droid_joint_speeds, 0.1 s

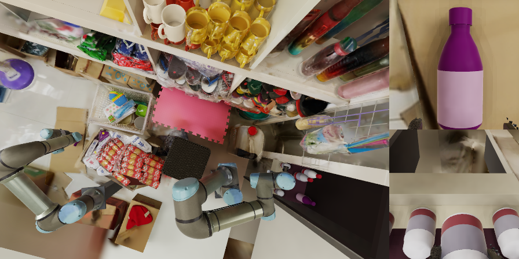R joints 3 -129 143 -133 -102 21, 95 -796 619, -17 -47 -86, 94 -35 1, 38. L joints 110 -22 100 -168 -90 -312, 488 799 82, -1 1 -100, 45 89 0, 67. Camera 372 -226 1601, 6 -5 -100, -8 -100 4

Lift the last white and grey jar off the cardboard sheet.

[-0.05, 0.18, 0.01, -0.21, 0.02, -0.05, 1.00, 0.03, 0.12, -0.03, -0.10, 0.00, 0.03, 0.24]
